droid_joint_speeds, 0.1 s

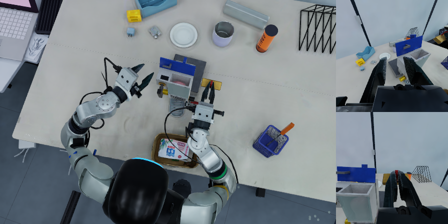R joints -37 -26 17 -43 41 46 -53, 356 -93 270, 98 1 20, 0 -100 5, 5. L joints -45 51 6 -30 -81 63 24, 357 106 258, 88 -43 -20, -44 -90 -5, 35. Camera -1 -63 1130, 27 8 -96, 26 -96 0

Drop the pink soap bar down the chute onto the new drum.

[-0.69, 0.92, -0.01, 0.24, 0.50, 0.88, -0.93, 1.00, -0.13, 0.16, -0.05, 0.27, 0.04, 0.11, -0.32, 0.57]
